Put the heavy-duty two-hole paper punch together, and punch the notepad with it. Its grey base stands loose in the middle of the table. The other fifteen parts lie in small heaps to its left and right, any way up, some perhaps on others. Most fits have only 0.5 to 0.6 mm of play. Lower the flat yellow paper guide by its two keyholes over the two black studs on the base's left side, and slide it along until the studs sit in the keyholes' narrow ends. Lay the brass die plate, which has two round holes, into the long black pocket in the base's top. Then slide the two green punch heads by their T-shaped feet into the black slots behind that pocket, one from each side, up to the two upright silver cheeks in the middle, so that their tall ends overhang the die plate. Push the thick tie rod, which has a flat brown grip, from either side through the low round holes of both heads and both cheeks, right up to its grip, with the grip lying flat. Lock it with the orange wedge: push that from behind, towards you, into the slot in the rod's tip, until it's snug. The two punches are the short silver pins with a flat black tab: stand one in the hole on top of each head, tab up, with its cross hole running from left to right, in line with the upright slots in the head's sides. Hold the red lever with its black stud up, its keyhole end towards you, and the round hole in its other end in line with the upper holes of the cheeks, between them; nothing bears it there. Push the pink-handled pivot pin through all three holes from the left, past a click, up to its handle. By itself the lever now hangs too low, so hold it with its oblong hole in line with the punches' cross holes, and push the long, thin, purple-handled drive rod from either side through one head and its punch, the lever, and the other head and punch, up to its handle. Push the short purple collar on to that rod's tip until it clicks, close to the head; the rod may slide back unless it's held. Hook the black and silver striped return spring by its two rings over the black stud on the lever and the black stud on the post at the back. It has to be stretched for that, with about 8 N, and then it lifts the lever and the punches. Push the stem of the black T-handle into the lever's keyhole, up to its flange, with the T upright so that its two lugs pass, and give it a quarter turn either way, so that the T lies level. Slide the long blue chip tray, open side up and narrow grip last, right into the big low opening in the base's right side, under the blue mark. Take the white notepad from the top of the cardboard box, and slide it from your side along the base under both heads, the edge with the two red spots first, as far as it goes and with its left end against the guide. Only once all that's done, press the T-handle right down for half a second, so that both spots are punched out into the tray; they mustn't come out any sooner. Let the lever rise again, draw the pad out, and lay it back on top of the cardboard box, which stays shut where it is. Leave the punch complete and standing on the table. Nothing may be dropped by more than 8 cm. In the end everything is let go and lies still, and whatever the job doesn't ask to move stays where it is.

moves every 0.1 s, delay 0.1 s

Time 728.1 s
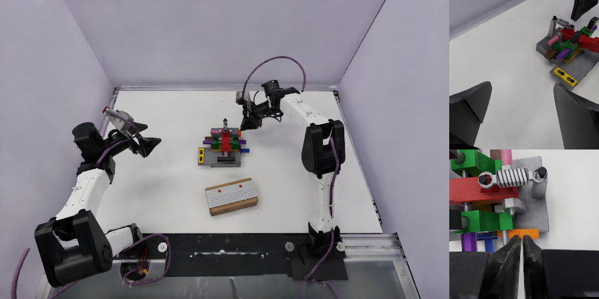C559 R519692390422563503513510599011 L439663364569514571572501430081

R501491490472536474500
R504499492473541474500
R509508494473544474500
R510517499477547476500
R508521503480549477500
